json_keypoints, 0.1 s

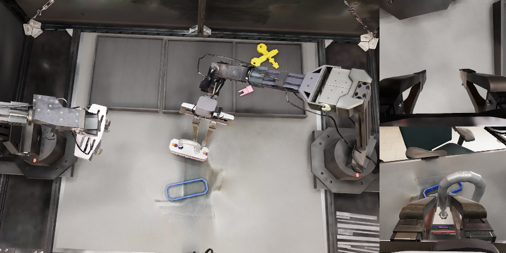R 4 -11 134, -89 20 -42, 21 98 1, 12. L 12 272 103, -1 -1 -100, 98 -21 0, 48. Camera -164 10 1061, 23 1 -97, 5 -100 0
{"right": {"points": [110.7, -34.2, 184.3, 0.9, -26.5, 133.8, 7.8, 5.2, 134.0]}, "left": {"points": [13.2, 273.8, 222.6, 45.9, 265.2, 102.5, -21.0, 279.6, 102.8]}}

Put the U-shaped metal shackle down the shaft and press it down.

{"right": {"points": [113.7, -33.1, 167.9, 5.0, -19.5, 117.8, 9.4, 0.0, 117.5]}, "left": {"points": [13.1, 274.2, 222.6, 46.1, 265.4, 102.5, -21.2, 279.8, 102.7]}}
